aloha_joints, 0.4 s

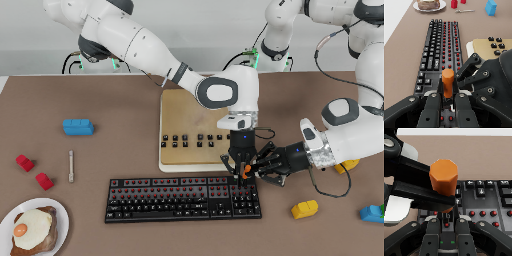R joints 18 62 48 -65 -97 121 89, 686 150 72, 74 -1 -68, -1 -100 0, 16. L joints 46 75 -83 -93 21 128 73, 685 161 144, -1 -84 -54, -100 1 1, 14. Camera 1059 -31 876, -58 4 -81, 4 100 2
[0.802, 1.312, -1.444, -1.624, 0.366, 2.238, 1.267, 0.15, 0.306, 1.091, 0.844, -1.139, -1.699, 2.117, 1.556, 0.18]

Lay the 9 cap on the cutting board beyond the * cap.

[0.805, 1.282, -1.478, -1.611, 0.359, 2.211, 1.230, 0.00, 0.306, 1.095, 0.839, -1.141, -1.701, 2.125, 1.562, 0.13]
